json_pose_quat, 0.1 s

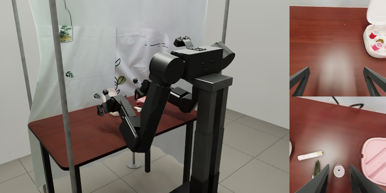R 583 -95 58, 60 11 -79, 18 -98 0, 35. L 465 245 85, 77 0 -64, 0 -100 0, 97. Camera -768 982 699, 72 -61 -34, -65 -76 0
{"right": {"position": [0.583, -0.095, 0.058], "rotation": [0.029, -0.942, -0.087, -0.322], "gripper": 0.035}, "left": {"position": [0.465, 0.245, 0.085], "rotation": [0.001, 0.907, -0.002, 0.422], "gripper": 0.097}}

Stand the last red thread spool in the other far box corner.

{"right": {"position": [0.577, -0.096, 0.031], "rotation": [0.025, -0.949, -0.085, -0.304], "gripper": 0.036}, "left": {"position": [0.465, 0.245, 0.084], "rotation": [0.001, 0.907, -0.002, 0.421], "gripper": 0.100}}
